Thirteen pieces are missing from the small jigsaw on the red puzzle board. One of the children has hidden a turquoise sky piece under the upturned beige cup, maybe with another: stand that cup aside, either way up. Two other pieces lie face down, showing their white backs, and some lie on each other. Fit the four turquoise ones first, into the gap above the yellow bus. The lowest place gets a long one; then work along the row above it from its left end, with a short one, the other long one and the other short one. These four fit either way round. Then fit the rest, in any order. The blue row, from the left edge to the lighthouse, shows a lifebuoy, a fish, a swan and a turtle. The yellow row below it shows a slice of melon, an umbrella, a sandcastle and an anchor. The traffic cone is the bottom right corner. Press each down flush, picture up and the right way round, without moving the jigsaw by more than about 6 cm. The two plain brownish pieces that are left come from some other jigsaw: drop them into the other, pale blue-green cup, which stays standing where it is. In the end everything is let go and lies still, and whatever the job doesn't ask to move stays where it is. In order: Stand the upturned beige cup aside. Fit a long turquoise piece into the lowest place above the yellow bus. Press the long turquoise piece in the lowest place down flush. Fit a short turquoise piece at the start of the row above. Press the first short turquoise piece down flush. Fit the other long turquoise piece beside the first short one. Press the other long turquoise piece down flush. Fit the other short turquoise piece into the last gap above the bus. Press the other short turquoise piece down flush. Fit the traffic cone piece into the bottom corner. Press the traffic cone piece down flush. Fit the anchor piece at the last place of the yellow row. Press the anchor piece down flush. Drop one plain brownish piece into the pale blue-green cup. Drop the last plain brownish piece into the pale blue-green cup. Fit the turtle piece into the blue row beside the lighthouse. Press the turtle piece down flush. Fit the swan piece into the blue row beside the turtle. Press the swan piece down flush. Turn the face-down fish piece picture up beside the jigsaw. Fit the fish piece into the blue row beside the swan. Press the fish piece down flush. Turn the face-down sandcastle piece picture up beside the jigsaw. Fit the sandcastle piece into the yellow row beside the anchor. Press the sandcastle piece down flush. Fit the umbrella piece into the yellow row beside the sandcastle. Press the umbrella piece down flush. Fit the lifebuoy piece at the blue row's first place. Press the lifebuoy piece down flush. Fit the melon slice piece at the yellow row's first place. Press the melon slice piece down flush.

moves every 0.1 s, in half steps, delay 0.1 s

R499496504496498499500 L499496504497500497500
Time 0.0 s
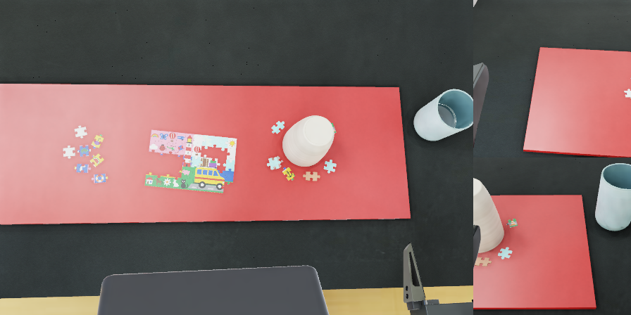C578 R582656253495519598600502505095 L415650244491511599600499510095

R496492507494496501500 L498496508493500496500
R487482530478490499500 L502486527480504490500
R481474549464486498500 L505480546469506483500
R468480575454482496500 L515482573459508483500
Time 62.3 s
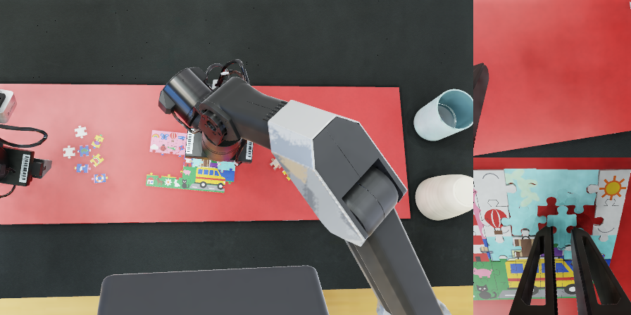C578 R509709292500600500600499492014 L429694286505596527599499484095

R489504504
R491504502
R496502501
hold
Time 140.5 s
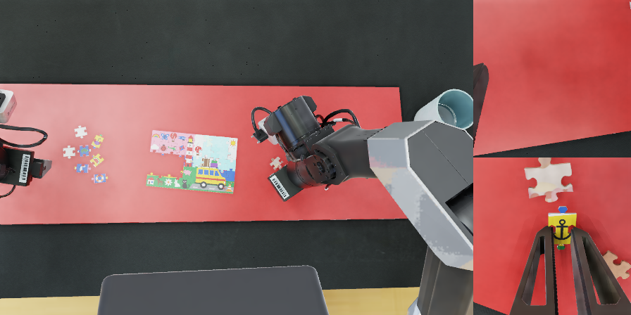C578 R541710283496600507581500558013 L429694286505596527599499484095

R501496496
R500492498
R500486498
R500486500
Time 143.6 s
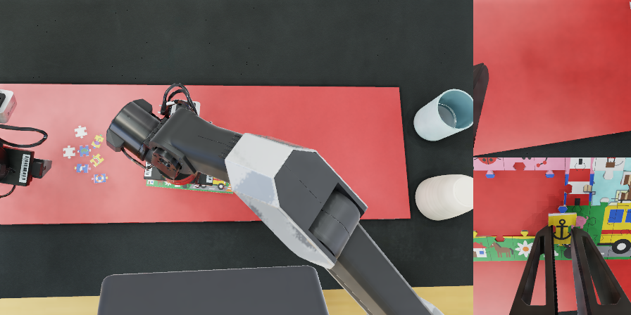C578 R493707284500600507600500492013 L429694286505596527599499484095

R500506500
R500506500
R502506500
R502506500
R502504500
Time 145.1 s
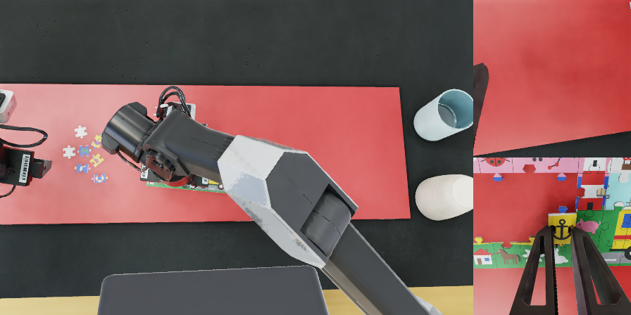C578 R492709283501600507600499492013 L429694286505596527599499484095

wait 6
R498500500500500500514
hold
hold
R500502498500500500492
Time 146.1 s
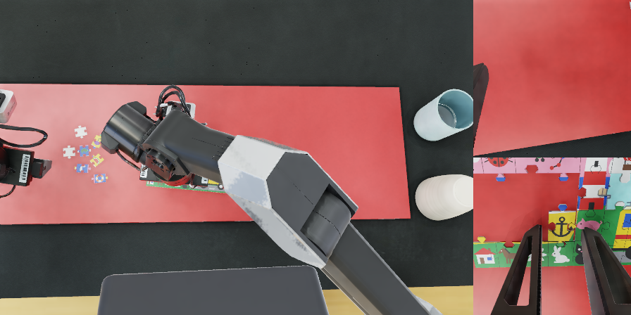C578 R492709283501600507600500492026 L429694286505596527599499484095

R500502498500500500491
R500500498500500500494
hold
hold
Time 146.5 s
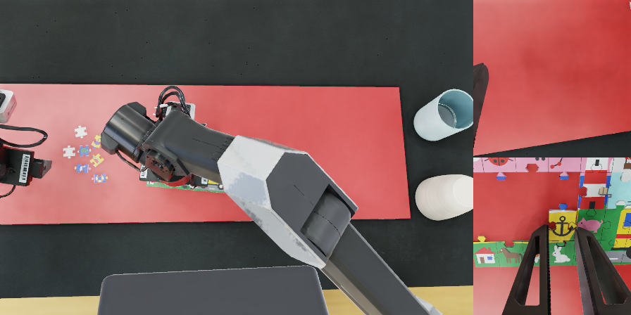C578 R492709283501600507600499492018 L429694286505596527599499484095

hold
R500500502
R500496502
R500494502
R499494504
R499496504
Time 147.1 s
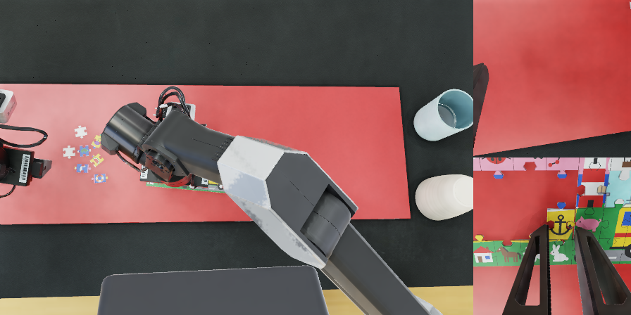C578 R492709283501600507600499492018 L429694286505596527599499484095

R499496504
hold
hold
R499498512502500502487
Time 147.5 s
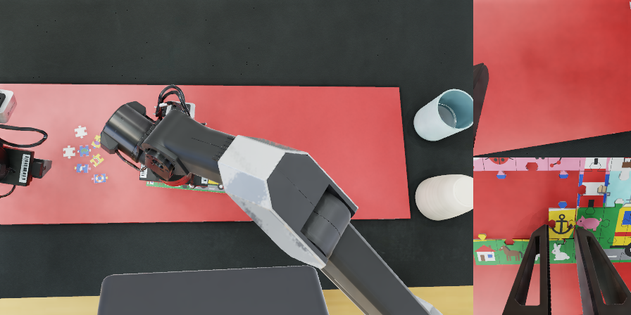C578 R492708283501600507600499492018 L429694286505596527599499484095

R499498522502500502487
R501506515500500500500
R503516505497500497500
R505520495495500495505
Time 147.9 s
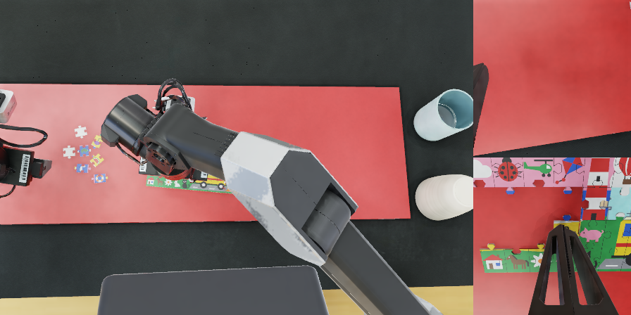C578 R492708286500600508600500491001 L429694286505596527599499484095

R503518495497500495505
R502510498
R502510498
R502508498
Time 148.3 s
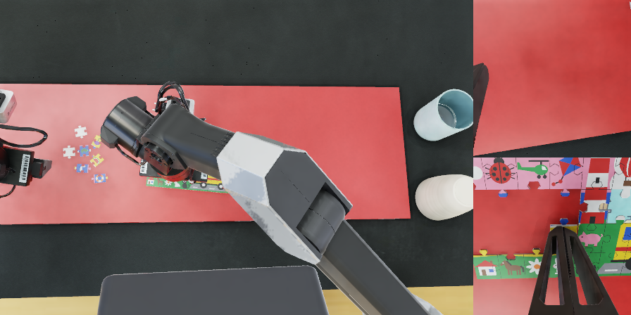C578 R492709285502600506600499492001 L429694286505596527599499484095

R500506498500500500500
R500506498
R502504500
R502506500
R502506500
R502504498
R500504498
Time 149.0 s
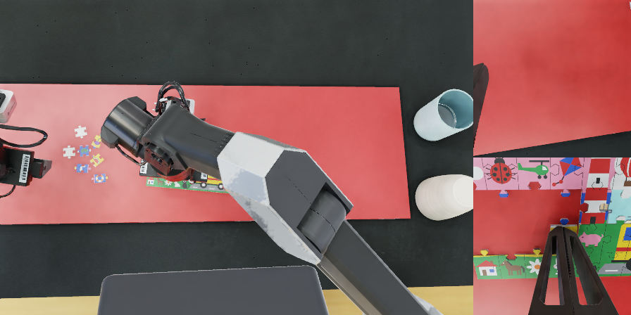C578 R492709285502600507600499492001 L429694286505596527599499484095

R500504500
R500504498
R502504498
R502504498
R500504500
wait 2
R500502500
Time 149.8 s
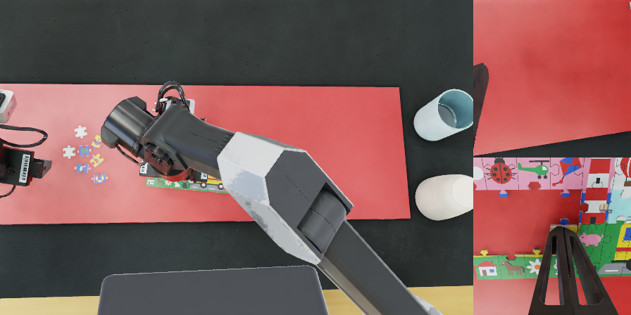C578 R492709285502600507600499492001 L429694286505596527599499484095

R500500500
R499490504502500502500
R496480507503500505500
R493454515506502509500
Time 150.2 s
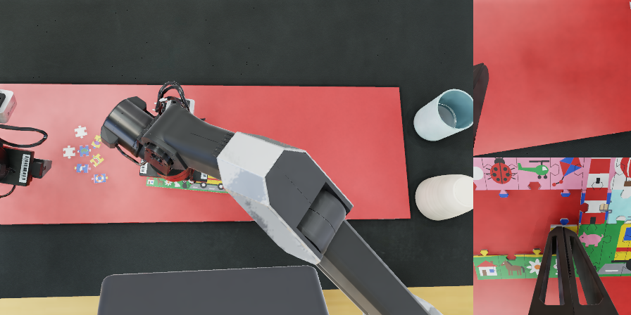C578 R492709285502600507600499492001 L429694286505596527599499484095

R491430523509502514500
R504438519508496512500
R520460512503488507500
R569482504496466499500
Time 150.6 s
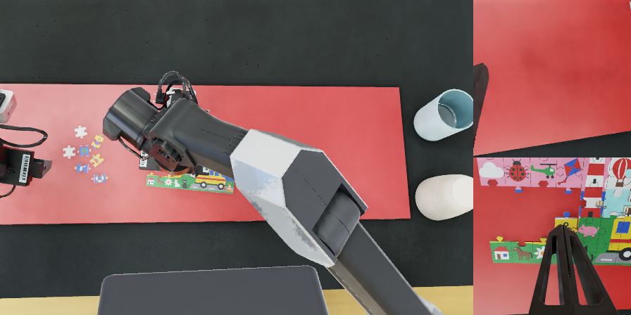C578 R492703288497599510600504495001 L429694286505596527599499484095

R605488504494448499500
R636482506495442497500
R639476509495438497500
R634482504495440495500
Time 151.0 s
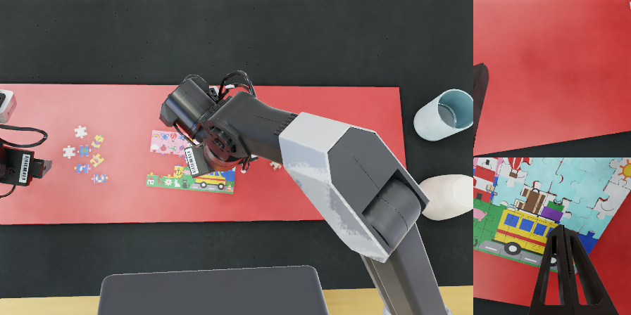C578 R512703288498600503593501536001 L429694286505596527599499484095

R628486505497444495500
R589494503498462498500
R553500503500482498500
R518510504502492500500
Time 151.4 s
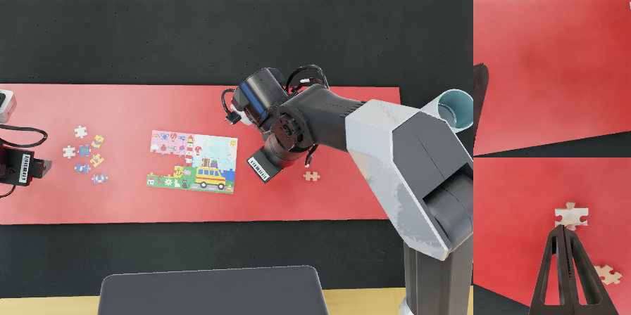C578 R534704289502600499575499566001 L429694286505596527599499484095

R506518501
R502512502
R502506500
R499496504
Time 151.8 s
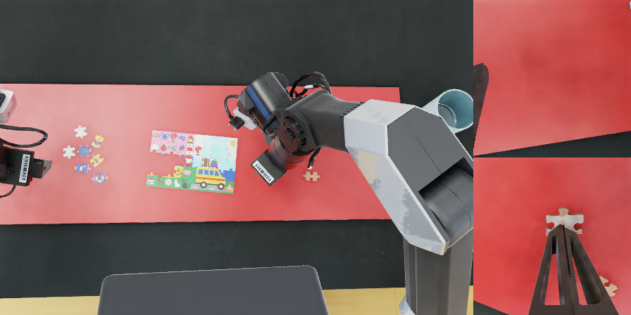C578 R535708288502600499574499567001 L429694286505596527599499484095

R499492504
R499492504
R499492504
R499492504
R499490504
R498492502
R498494502
R500494502
R500496500
hold
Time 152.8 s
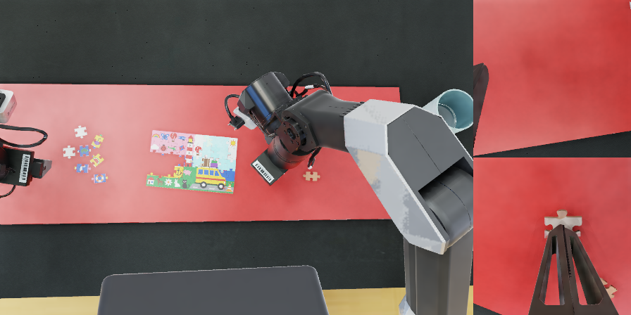C578 R535708289501600500574499567001 L429694286505596527599499484095

hold
hold
R502504498500500500527
R505508497500500500527
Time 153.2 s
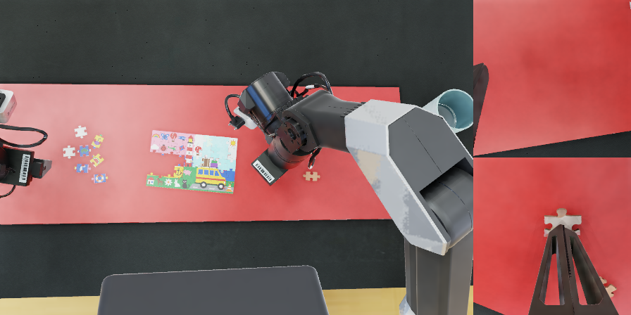C578 R535708289501600500574499567007 L429694286505596527599499484095

R504514499500500500516
R502518500
R502516500
R503514497
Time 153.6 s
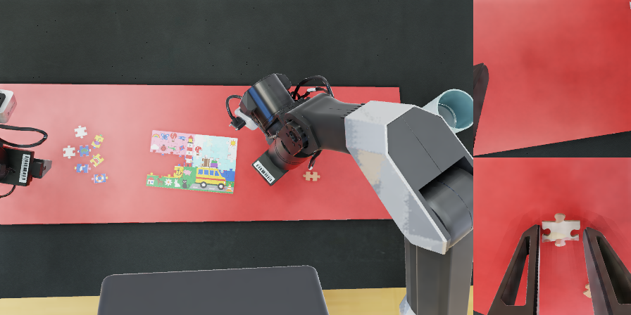C578 R535709289501600501574499567028 L429694286505596527599499484095

R503510497
R500506498
R500506498
R500506498
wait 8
R500502500500500500495
R500502500500500500495
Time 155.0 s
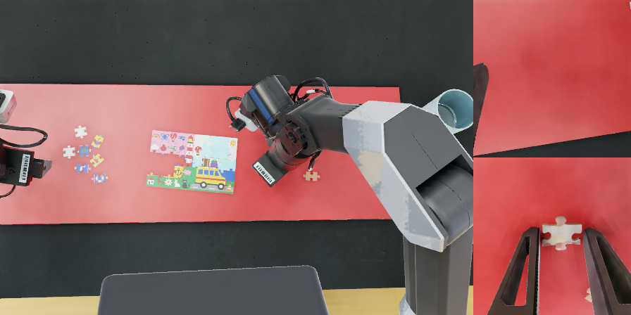C578 R535710289501600501574499567027 L429694286505596527599499484095

R502502500500500500495
R502502500500500500495
R502502500500500500495
R502502500500500498495
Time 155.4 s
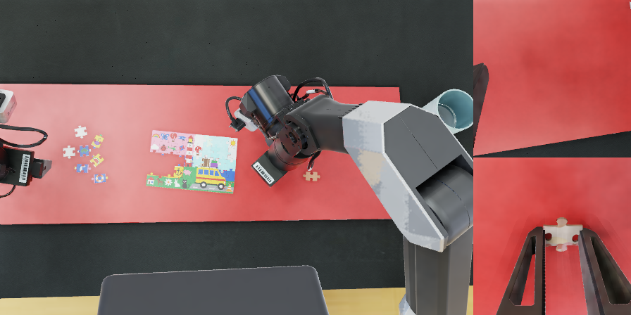C578 R535710289500600500574500567021 L429694286505596527599499484095

R504502499500500498495
R502502498500500500495
R502502498500500500495
R502498498498500500508
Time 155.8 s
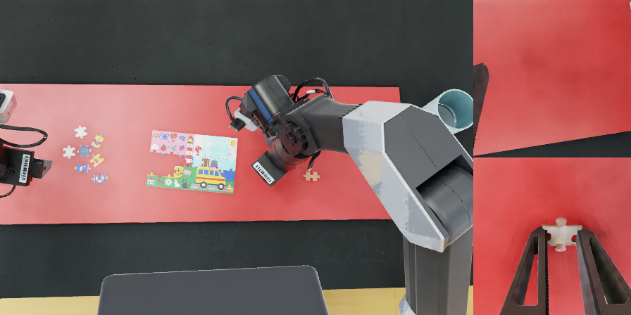C578 R535710289500600501574500567020 L429694286505596527599499484095

R502494498
R504490501
R504486501
R502484500
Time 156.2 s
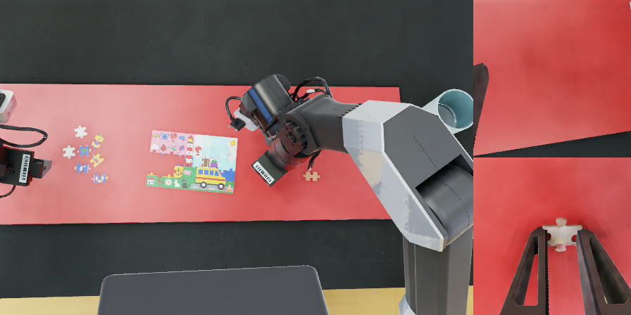C578 R535710289500600500574500567020 L429694286505596527599499484095

R502484500
R499484506
R499484506
R497484505
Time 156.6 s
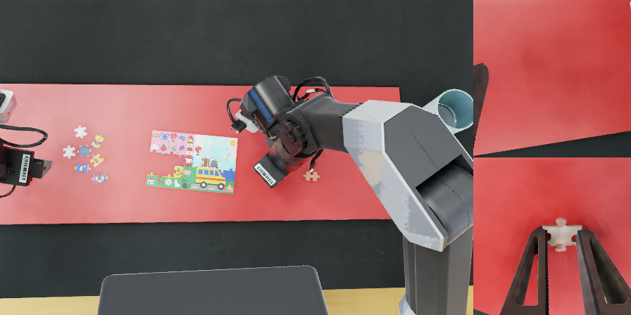C578 R536710288501600498574500568020 L429694286505596527599499484095

R497484505
R499484506
R499488506
R497492503
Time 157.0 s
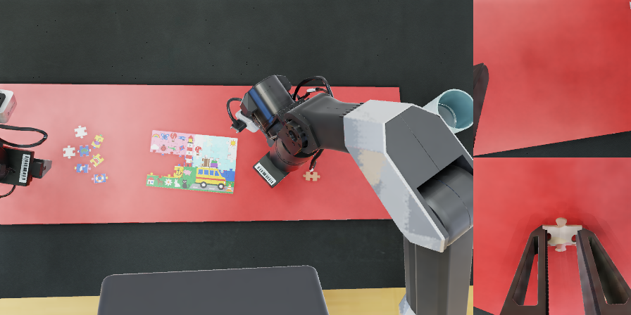C578 R536709288501600499574500567020 L429694286505596527599499484095

R500496502
hold
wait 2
R500490500
R500480500
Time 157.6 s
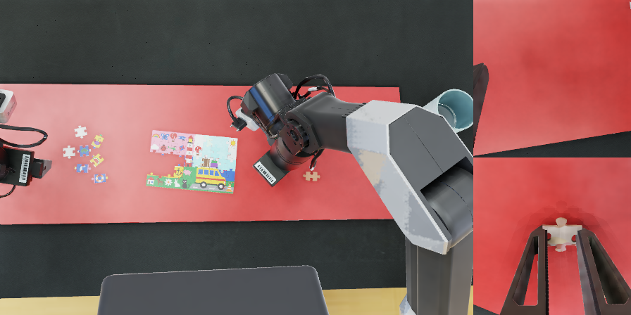C578 R536708288501600499574500567020 L429694286505596527599499484095

R502448502
R505422505
R535402518
R568398527
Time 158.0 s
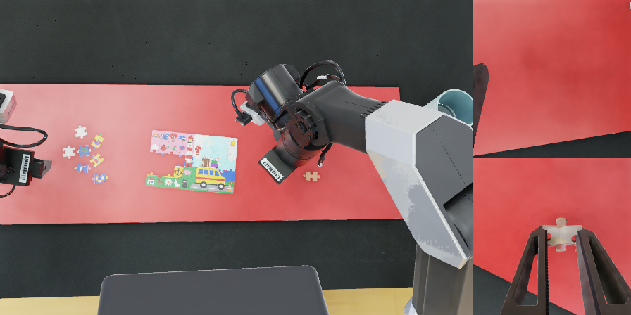C578 R538697288501600498573500568020 L429694286505596527599499484095

R603418536
R616440539504506501500
R625470539502506500500
R625490537
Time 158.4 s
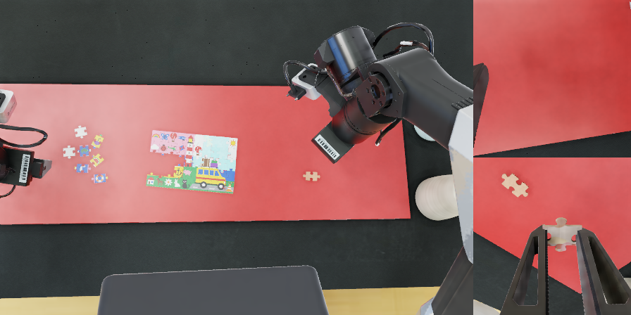C578 R557683295501600500572500569020 L429694286505596527599499484095

R627500537500506500500
R625502535498506498500
R625502537500506498500
R625506537
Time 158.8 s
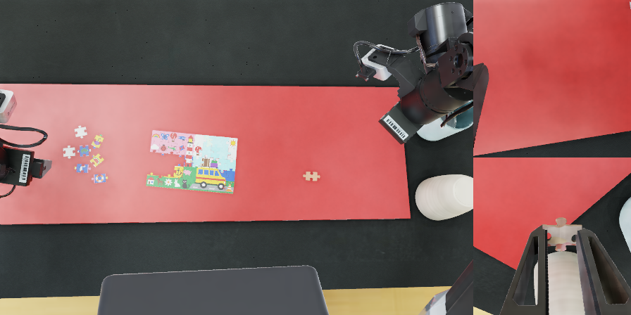C578 R581681302501600501573499569020 L429694286505596527599499484095

R622506534
R618506533
R581506523
R550508515
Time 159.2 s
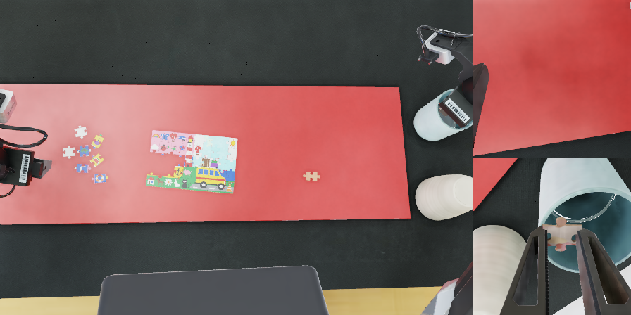C578 R603681308501600501574499568020 L429694286505596527599499484095

R517506508
R505506503
R500504500
R500504498
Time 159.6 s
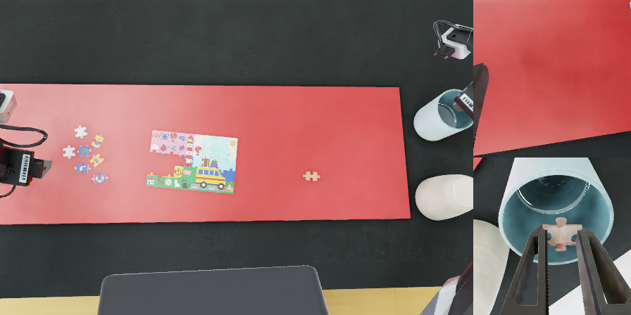C578 R607681310501600501574499567020 L429694286505596527599499484095

R500504500
R500506500
R500504500
hold
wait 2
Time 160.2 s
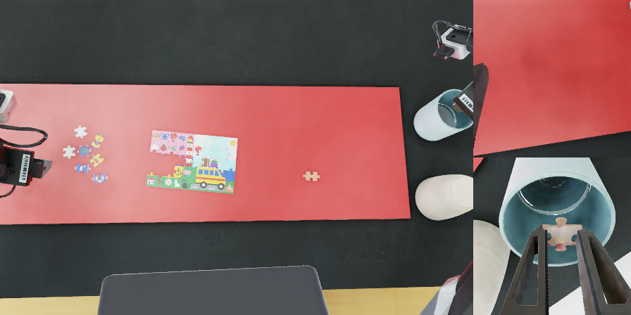C578 R607682310501600500574499567020 L429694286505596527599499484095

hold
R500500500500500500514
R500500500500500500506
hold
hold
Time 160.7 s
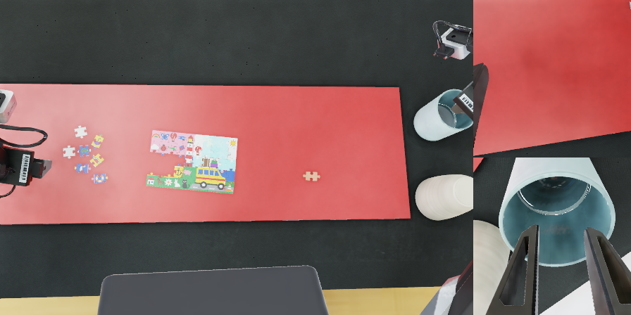C578 R607682310501600500574499567028 L429694286505596527599499484095

hold
hold
hold
hold
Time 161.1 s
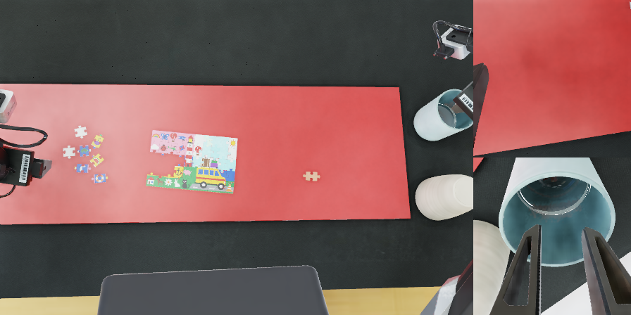C578 R607682310501600500574499567026 L429694286505596527599499484095

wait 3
R491502496500496500509
R482502490500492500509
R445506472498478500506
R413504459500464500500
R388504448500456500500
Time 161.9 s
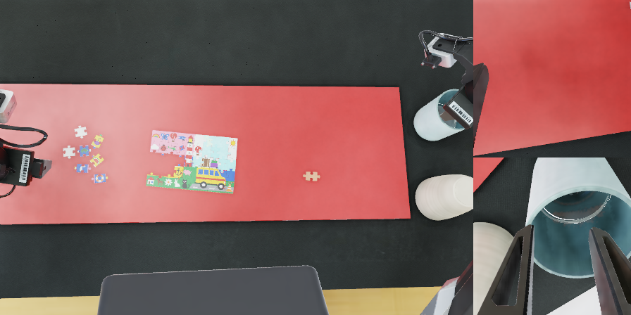C578 R601684307500600499567500574034 L429694286505596527599499484095

R385506443500454500500
R381510442500452500500
R381510442500452500500
R381510442500452500500
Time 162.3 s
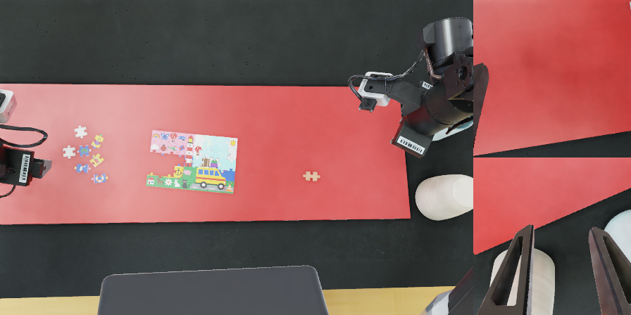C578 R579686297500600499541501591034 L429694286505596527599499484095

R381510442502450500500
R393512446502456500500
R406514451500460500500
R441540469500476500500
